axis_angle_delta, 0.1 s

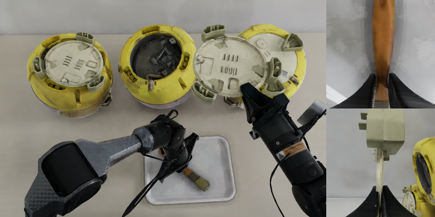R 284 -159 352, 90 44 0, -1 1 -100, 4. L 212 -32 25, -13 -17 -98, 78 -63 1, 14. Camera -3 -11 863, 44 4 -90, 2 -100 -4

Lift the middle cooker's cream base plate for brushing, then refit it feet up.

right gripper: 0.0
left gripper: 5.4
